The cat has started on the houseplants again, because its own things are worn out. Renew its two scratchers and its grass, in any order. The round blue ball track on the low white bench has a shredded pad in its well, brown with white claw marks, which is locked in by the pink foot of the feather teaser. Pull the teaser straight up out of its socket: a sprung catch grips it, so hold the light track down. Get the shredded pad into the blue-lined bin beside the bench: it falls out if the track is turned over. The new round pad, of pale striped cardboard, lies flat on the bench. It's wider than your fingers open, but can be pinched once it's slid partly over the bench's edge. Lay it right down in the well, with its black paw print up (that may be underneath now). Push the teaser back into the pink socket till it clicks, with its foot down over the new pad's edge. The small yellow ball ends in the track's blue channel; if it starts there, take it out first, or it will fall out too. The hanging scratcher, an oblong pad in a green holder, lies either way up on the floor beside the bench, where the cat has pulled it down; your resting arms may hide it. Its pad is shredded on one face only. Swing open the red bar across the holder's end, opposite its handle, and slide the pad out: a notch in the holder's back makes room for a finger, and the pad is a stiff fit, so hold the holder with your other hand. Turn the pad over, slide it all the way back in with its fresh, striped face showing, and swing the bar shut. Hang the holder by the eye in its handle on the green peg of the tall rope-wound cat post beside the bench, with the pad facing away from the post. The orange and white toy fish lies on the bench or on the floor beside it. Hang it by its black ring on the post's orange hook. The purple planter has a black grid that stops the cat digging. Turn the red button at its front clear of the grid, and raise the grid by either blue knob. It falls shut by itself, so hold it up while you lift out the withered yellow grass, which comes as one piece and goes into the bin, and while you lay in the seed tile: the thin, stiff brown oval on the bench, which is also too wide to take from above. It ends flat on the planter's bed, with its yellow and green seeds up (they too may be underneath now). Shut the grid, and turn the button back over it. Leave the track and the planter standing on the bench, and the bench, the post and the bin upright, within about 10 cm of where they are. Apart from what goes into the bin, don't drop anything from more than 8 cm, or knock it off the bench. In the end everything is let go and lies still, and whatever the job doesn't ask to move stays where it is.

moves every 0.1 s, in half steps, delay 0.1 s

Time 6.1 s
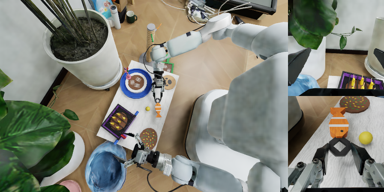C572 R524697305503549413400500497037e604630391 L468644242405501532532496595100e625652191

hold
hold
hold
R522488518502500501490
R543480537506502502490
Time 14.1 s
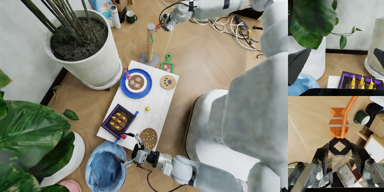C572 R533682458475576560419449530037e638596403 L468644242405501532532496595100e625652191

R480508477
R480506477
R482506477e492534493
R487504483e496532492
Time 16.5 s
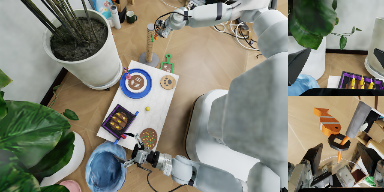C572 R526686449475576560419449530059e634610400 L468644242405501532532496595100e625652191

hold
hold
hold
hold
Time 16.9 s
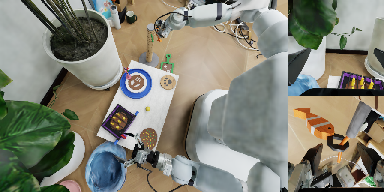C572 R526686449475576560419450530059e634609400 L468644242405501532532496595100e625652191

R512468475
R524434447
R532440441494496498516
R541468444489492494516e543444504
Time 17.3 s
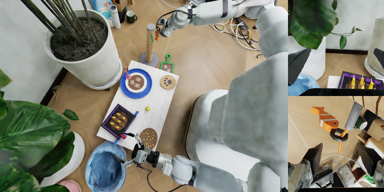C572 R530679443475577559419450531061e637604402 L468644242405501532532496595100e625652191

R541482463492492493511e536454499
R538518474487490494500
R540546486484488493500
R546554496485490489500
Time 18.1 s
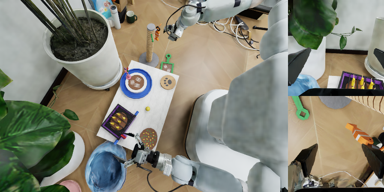C572 R544691434478590537410466528074e646591402 L468644242405501532532496595100e625652191

R527572509484496491500
R524570510486496491500
R523568514486496491500
R523570512486496491500
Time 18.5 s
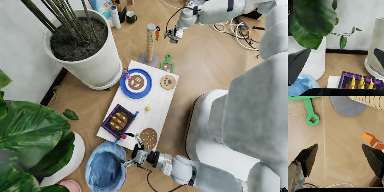C572 R549705434482595526407475526074e645600400 L468644242405501532532496595100e625652191

R520568515486496491500
R521570513486496491500
R520568515488498492500
R521570513487498489500
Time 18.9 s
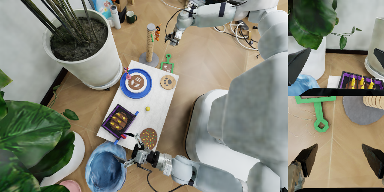C572 R552718436487598517404483524074e643609398 L468644242405501532532496595100e625652191

R518570514487496489500
R518568516488498492500
R518562514490498492500
R513540511496500494500
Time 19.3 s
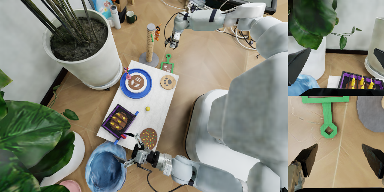C572 R557734438494600506402493521074e635620396 L468644242405501532532496595100e625652191

R511532510497500495500
R510532508496498494500
R511534506495498496500
R508526507497498497500
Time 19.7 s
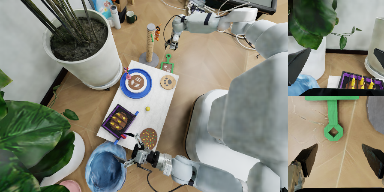C572 R559741439498600502402497519074e630624394 L468644242405501532532496595100e625652191

R508520507
R505516504498500499500
R505516504
R503514505499500497500
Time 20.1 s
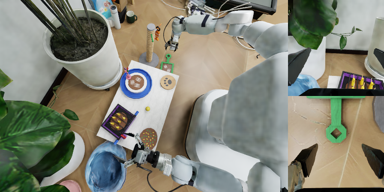C572 R560745439499600501402499518074e627626393 L468644242405501532532496595100e625652191

R503514503
R503512503499498497500
R503508503
hold
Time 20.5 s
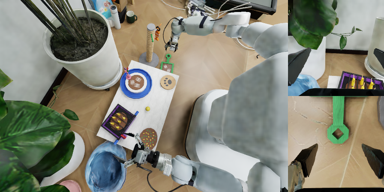C572 R561748440501600500401501517074e624628393 L468644242405501532532496595100e625652191

hold
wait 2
R502528501
R504554501
R506564496
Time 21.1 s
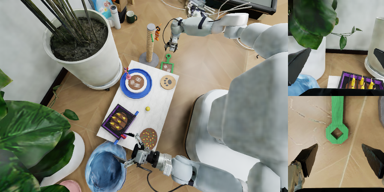C572 R561751440501600500401501516074e622630392 L468644242405501532532496595100e625652191

R504558499
R504548501
R504542501
R503528503
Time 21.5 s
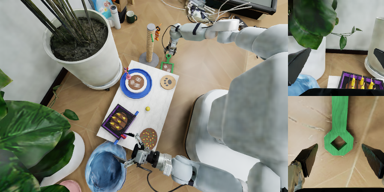C572 R561763440501600500401501516074e615635388 L468644242405501532532496595100e625652191

R502518501
R501508503500502500460
R500504500500502500460
R499500502499500502460
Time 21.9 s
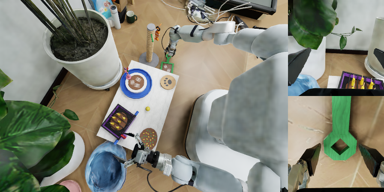C572 R562766440501600500401501517059e611636387 L468644242405501532532496595100e625652191

R499500502499500502460
R500500500500500500460
R500500500500502500460
R500470500
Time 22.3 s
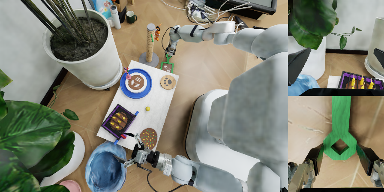C572 R561766440501600500401501517054e612636387 L468644242405501532532496595100e625652191

R502440501
R498424506
R496426501
R494456498
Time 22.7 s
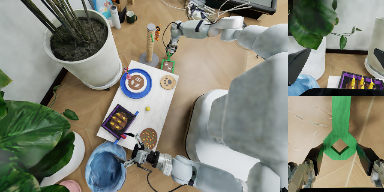C572 R562755440501600499402501518054e620632390 L468644242405501532532496595100e625652191

R498486499
R501500496
hold
hold
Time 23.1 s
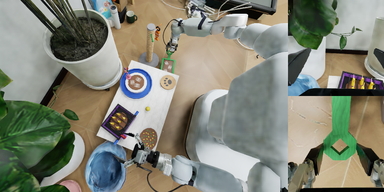C572 R561751440501600500401501517054e623629392 L468644242405501532532496595100e625652191

hold
R505480512501498509490 L512492527498510499460
R506460525503496518490 L524486556497520497460
R514450536504494520490 L528482568497524497460e474482437
R508466521504496514490 L521486547498516499463e475482441
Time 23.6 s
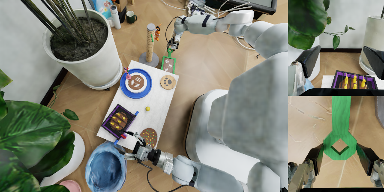C572 R562746444492600501402492516054e629625394 L470642249409503540540496591066e624651188

R503462509504496514490 L522488547496516499476
R492446504502496520490 L529486560497520497486
R498434514504498520490 L532480569499524497500
R499454508504498514490 L520484549498516499500
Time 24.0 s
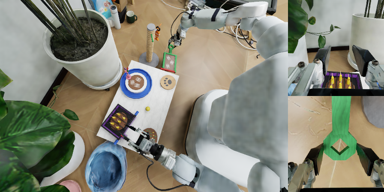C572 R561736446479598503403479513054e639617396 L476640260415505552552498585037e619649179

R499456497503498511490 L521486547498516499500
R490446492501500517490 L529484560498522499500
R489434496503500518490 L533480567500524500500
R496456494501500511490 L521486547500516500500
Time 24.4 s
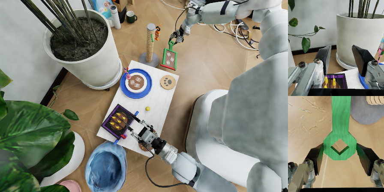C572 R559725447468595504406467513054e646605398 L481637271423507563563498577036e614649176

R493458489501498511490 L522488547501516498500
R487446487501500515490 L531486561501522498500
R485436487503500518490 L535482568501524498500
R494460487501500511490 L521488545500516500500
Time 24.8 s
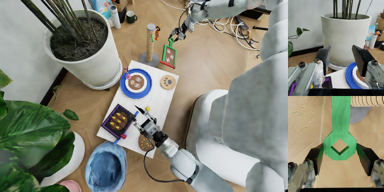C572 R556714445457590505411456514054e648590401 L486635283432508573573497568036e608650175

R499464483500498506490 L523486545500518500500
R489450482499500515490 L531486559501522498500
R489442482501500515490 L533484566501524498500
R503470484500500506490 L522490547501516498500e451502490
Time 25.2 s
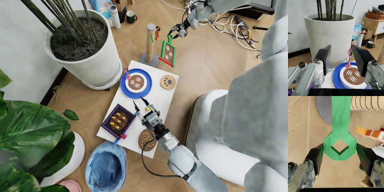C572 R552704443448585506416447514054e641572404 L491633292442508581581497559036e600652174

R499466483501500509490 L521490545501516498500e449500490
R483444482501502517490 L529490558501520498500
R482436479500500519490 L533486566501524498500
R488460486500500513490 L523492545501516498500
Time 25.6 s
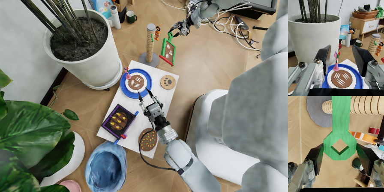C572 R550693440439579507423438515054e634557403 L498630304455509589589495545036e588654174

R489460484500500513490 L520492542503514497500e448500500
R478442482500502519490 L529492558502520494500e432498503
R476434482501502521490 L531490565501524498500
R487460487499500515490 L519492540501514498500
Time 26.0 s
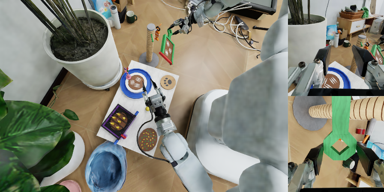C572 R546683436430571508431429515054e633550401 L504628315468509594594492533036e577655176

R488462486499500515490 L519494540501514496500
R480444483501502521490 L528490557501520496500e429496517
R477438480501502523490 L530486564501522496500e416490519
R479440481500500525490 L528490562499522496500
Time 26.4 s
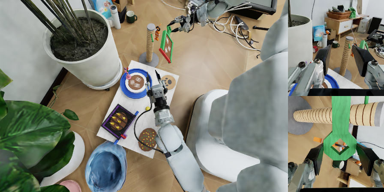C572 R542673433421560509441421515054e633546399 L509626325481508598597489520036e566656181

R478438482502500526490 L531492565498522493500
R482446486501502523490 L527490559500520494500e430490534
R482448486501502523490 L524488556500520494500e424480526
R483450488501500523490 L519496550497516497500
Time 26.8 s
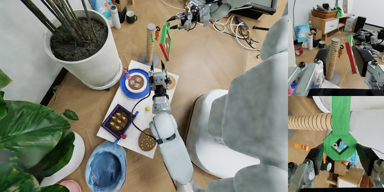C572 R538661430411545510457411515054e635544398 L515623337496509600599484505036e552655188

R483456488501500521490 L519494544499514497500
R490472492502500513490 L515496530501510496500e453478508
R492478491501500511490 L509498524499508497500e451468497
R491476495500500513490 L508504521496508499500
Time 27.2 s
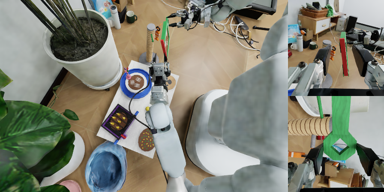C572 R535653428406534510468406514054e637545398 L519622345506509599598481496036e542652193

R491478495500500513490 L508498521499506497500
R492482498501500511490 L509500518499506497500e464476501
R494482498501500509490 L508498515501506498500e458466493
R494484498502500507490 L502502513498504499500
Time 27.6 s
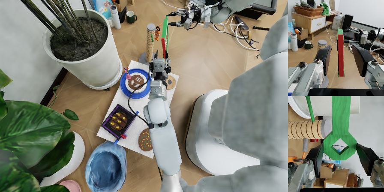C572 R533649427404526510475404514054e638547398 L521621349511509599597479492036e535648194

R494484498502500507490 L506502515498504499500
R495484496501500509490 L506500515500504500500e472476501
R497488497500500506490 L505500510e468470494
R498494499 L499504502
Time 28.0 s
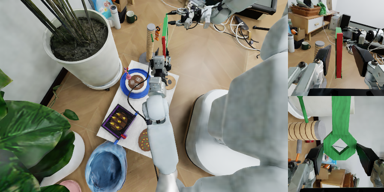C572 R533647427403522511480403513054e638548398 L522621351513509599597479489036e530644194

R498496499
R498496499
R498496499
R498496499
R498496499
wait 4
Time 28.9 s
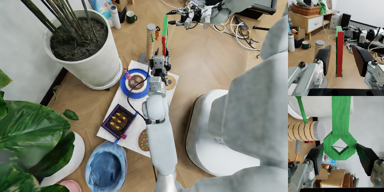C572 R532646427403521511480403513054e639548398 L522621352513510599597479489036e528642193

hold
L505502531
L508504559
L509504549e474490542
L505508544498500499500e470482534
L506510552
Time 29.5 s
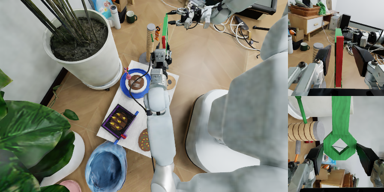C572 R532646427403521511480403513054e639548398 L523621360513509599597479489036e525642202

L510506547
L504506533
L497504516498500499464e484486510
L499502504498500499464e485486499
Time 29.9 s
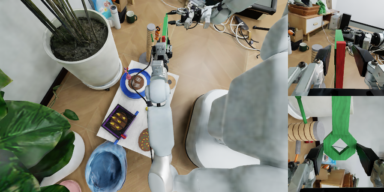C572 R532646427403521511480403513054e639548398 L524622368514510599597478489031e523642208

L498502499499500502475
L500502500499500502486
L500502500500500500486
L500502500500500500486
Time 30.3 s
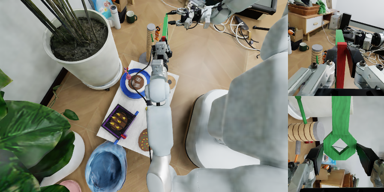C572 R532646426403521510481403513054e639548398 L524622369513510599597479489015e521640208

L497502476
L495502450
R501500504 L495508437
R501500504 L497512438e507480433
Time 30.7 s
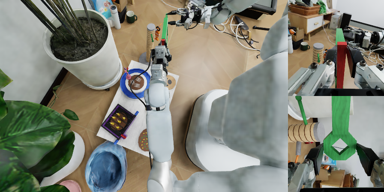C572 R532646426403521510480403513054e639548399 L523622362513510599597479489015e522639202

R501500504 L500518441e509478434
R501498504 L502522444
R501498504 L503528446
L504532449
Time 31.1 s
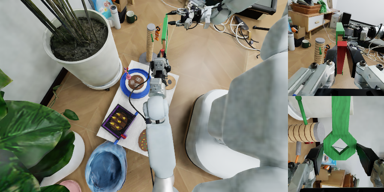C572 R532646426403521510480403514054e639548399 L522626350513510599597479489015e525635188

L505536453
L505536458
L504524474498500499520
L503510490498500499520
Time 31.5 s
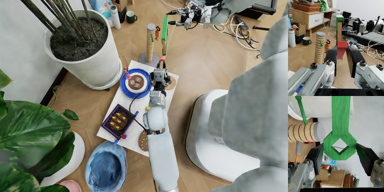C572 R532646426403521510480403513054e639548398 L523632342513510599597479489016e529634179

L503502499500502500517
R499502496 L502502501500502500506
R499502496
R499502496
